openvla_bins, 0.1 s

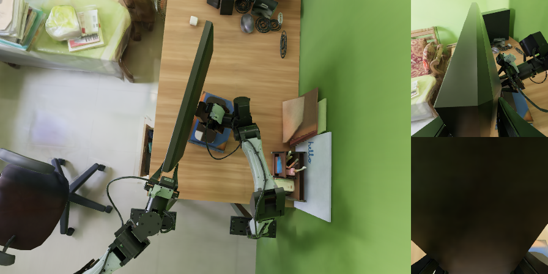R -4 -85 950, -85 -20 49, 31 -94 15, 59. L -109 89 710, 26 -90 35, 95 31 8, 37. Camera 1111, 0 -13 -99

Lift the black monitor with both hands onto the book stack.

128 130 131 128 128 128 46 129 128 131 127 127 128 0
